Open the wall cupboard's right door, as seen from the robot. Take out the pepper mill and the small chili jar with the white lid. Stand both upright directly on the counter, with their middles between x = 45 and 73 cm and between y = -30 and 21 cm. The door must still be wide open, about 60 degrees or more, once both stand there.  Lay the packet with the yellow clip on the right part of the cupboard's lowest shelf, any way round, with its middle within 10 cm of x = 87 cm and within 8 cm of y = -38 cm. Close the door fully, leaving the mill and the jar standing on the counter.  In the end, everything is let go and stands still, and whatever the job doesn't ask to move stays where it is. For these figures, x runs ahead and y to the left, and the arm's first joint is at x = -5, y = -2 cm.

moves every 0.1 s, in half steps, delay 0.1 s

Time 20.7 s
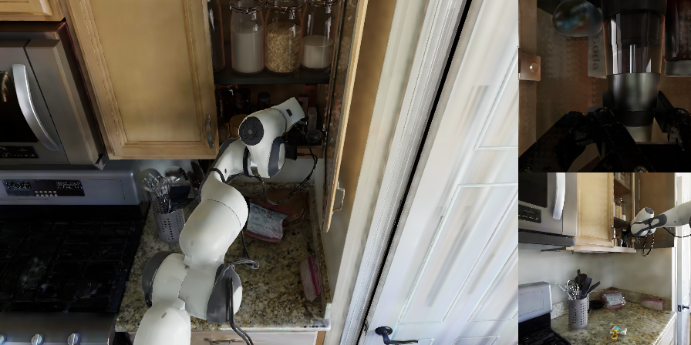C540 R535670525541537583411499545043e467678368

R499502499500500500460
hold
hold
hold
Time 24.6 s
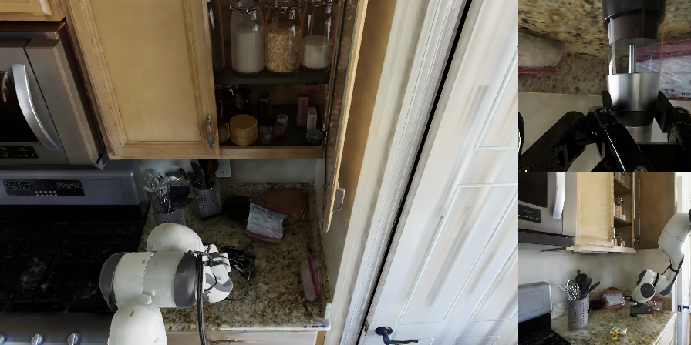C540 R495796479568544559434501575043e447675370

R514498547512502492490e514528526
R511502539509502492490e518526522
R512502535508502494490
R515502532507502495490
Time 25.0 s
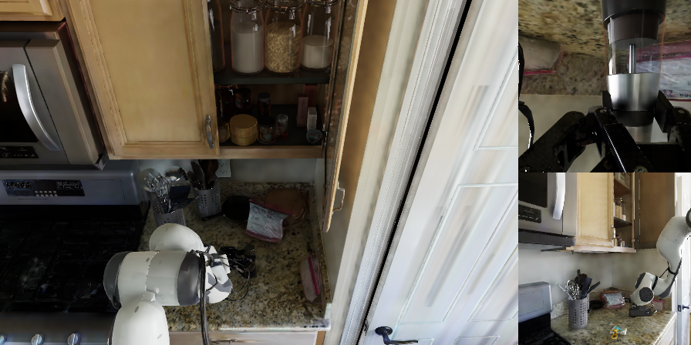C540 R495798482569541560434500575043e448678372

R516502530505502497490
R514502529505502497490
R514502529505502497490
R514502529505502497490
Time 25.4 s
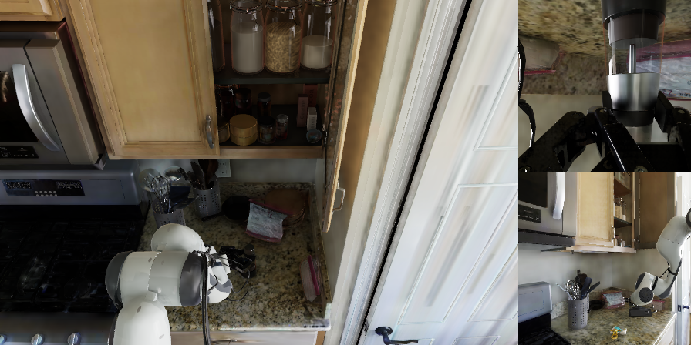C540 R495798482569541560434500575043e449678373

R513502528505502497490
R510502519
R506502514
R505502510
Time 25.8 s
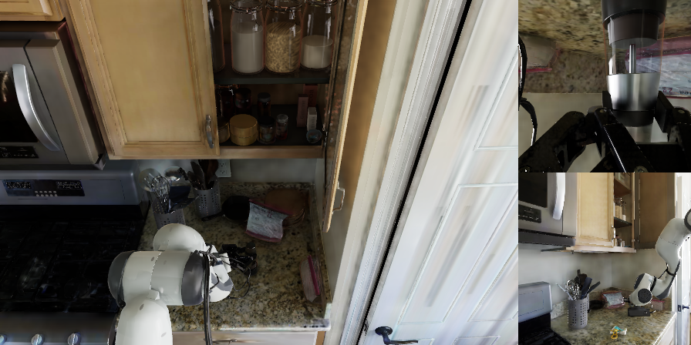C540 R496798484569539561434499575043e449679374

R505502507
R503502505
R503502503
hold
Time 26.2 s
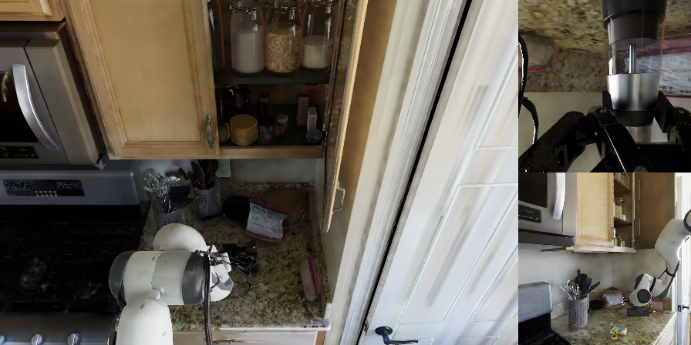C540 R496798485570538561435499576043e449680374

hold
hold
hold
R501502499500500500521
R501502499500500500521
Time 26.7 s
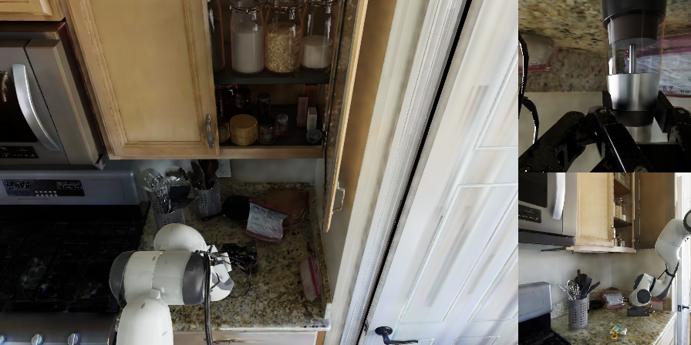C540 R497798486570538561435499576043e450680375

R501502499500500500521
R500496500500500500515
R499486504500498500506
R497480506
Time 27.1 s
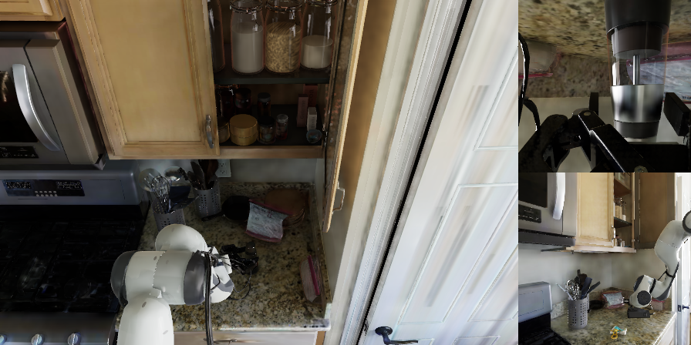C540 R497801485570539560435499576064e450681375

R497484503
R499488499
R498490496
R497492495
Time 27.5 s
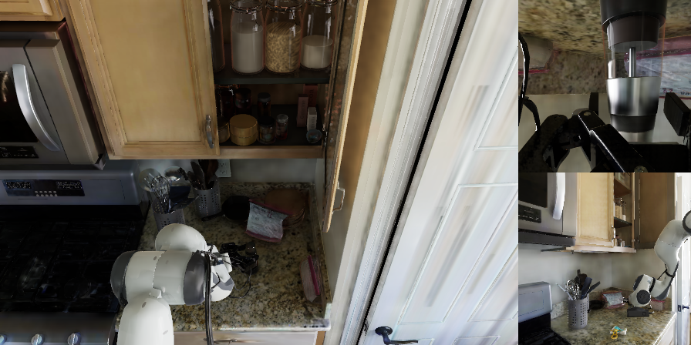C540 R497799486570538561435498576064e450681375

R498496493
R498500493
R489498479
R480494469
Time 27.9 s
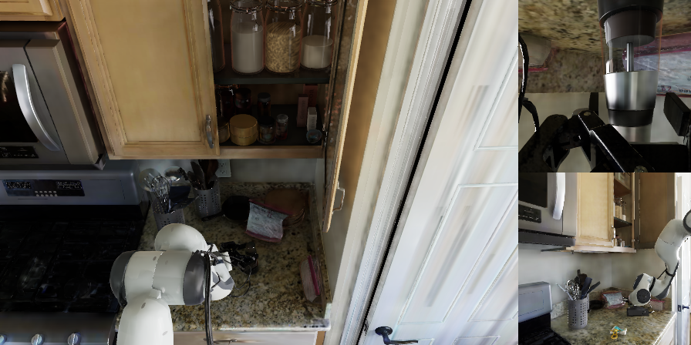C540 R497798486569538561434498575064e450680374

R456470450
R434446436
R453392450497500500500
R483346466495502503500
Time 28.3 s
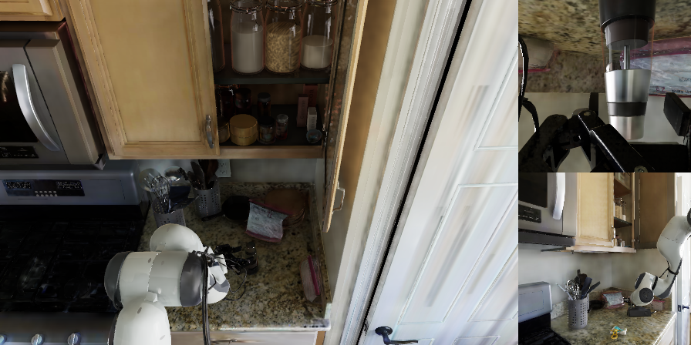C540 R492797482568540562433498574064e449677372

R509314478492502506500
R523304483489502509500
R527308481488500511500
R526316480488500511500
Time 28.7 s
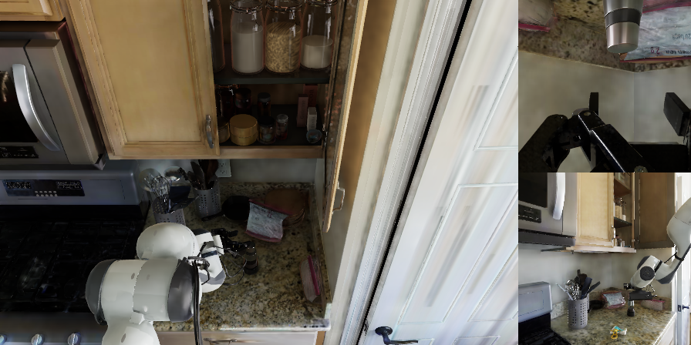C540 R490769481565544562432499573064e447664355

R522324485489498509500
R519330490492496509500
R518332498493496507500
R519332506495496506500
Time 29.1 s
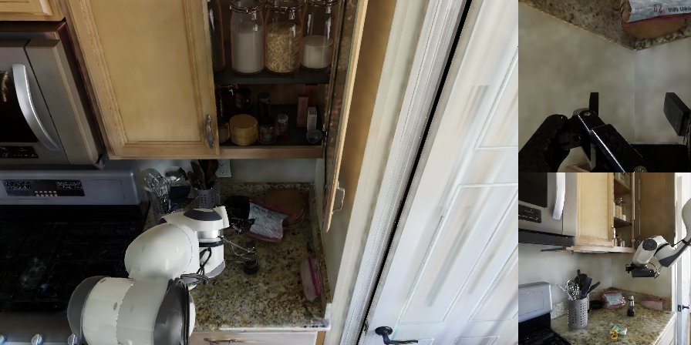C540 R494740479562549561430500571064e447656339

R519330517496494504500
R520330526499492504500
R521332530500492503500
R523334534500492503500
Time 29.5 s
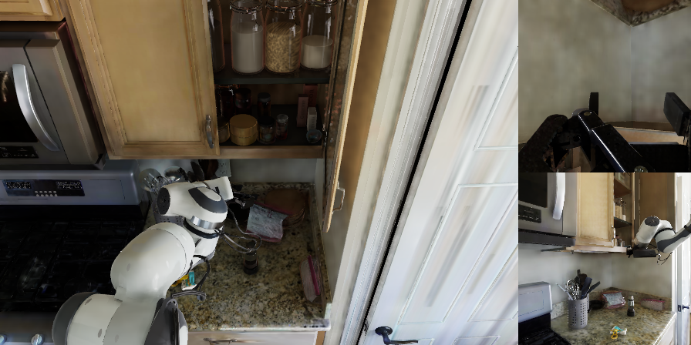C540 R496712480559550563427500568064e446654328

R520332531500492503500
R516330527499492501500
R525332541499492501500
R531334555499494501500
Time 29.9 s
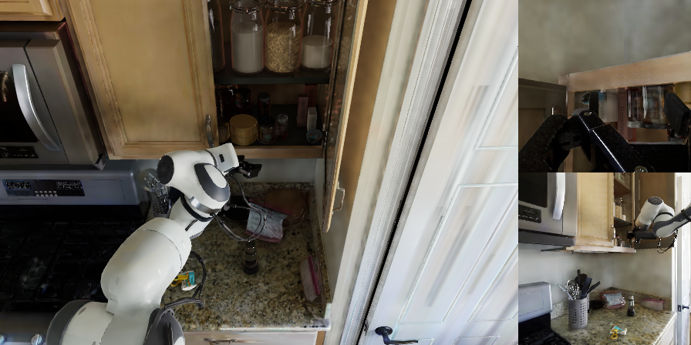C540 R498687483556548568423499564064e446653325

R548370594499494501500
R558406630499494501500
R562464652499494501500
R561504662497494500500
